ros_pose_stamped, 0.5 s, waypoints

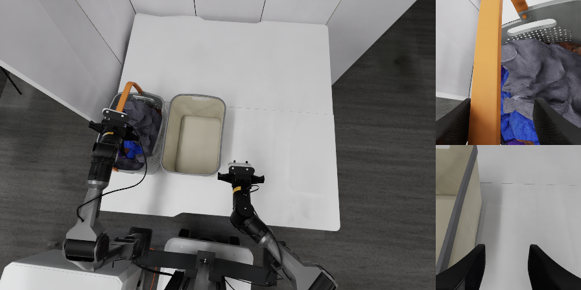R 347 -109 271, 78 0 -63, 0 -100 1, 37. L 460 367 306, 65 26 -71, -10 -90 -43, 52. Camera 210 -37 1071, 25 2 -97, 8 -100 0
right_pose: {position: {x: 0.3472, y: -0.1092, z: 0.2709}, orientation: {x: 0.903, y: 0.003, z: 0.430, w: 0.002}}
right_gripper: {position: 0.0373}
left_pose: {position: {x: 0.4601, y: 0.3667, z: 0.3063}, orientation: {x: -0.916, y: 0.125, z: -0.330, w: 0.190}}
left_gripper: {position: 0.0519}

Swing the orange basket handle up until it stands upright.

right_pose: {position: {x: 0.3472, y: -0.1091, z: 0.2710}, orientation: {x: 0.903, y: 0.003, z: 0.430, w: 0.002}}
right_gripper: {position: 0.0383}
left_pose: {position: {x: 0.4589, y: 0.3571, z: 0.3073}, orientation: {x: -0.912, y: 0.133, z: -0.333, w: 0.202}}
